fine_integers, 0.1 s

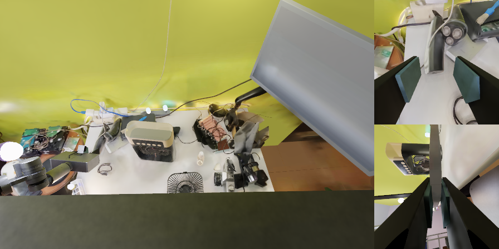R 173 -35 65, 72 68 -15, -11 -10 -99, 8. L 416 450 64, 71 -8 -70, -11 -99 0, 47. Base. Camera 75 0 836, 53 0 -85, -1 -100 -1
17320,-3457,6499,-16084,7051,-5978,809,41627,45048,6379,28601,-1624,11920,4652,0,0,0

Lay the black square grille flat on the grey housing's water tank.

17396,-3221,6627,-16064,6955,-5930,0,41629,45047,6387,28605,-1622,11917,4566,-2,5,-2
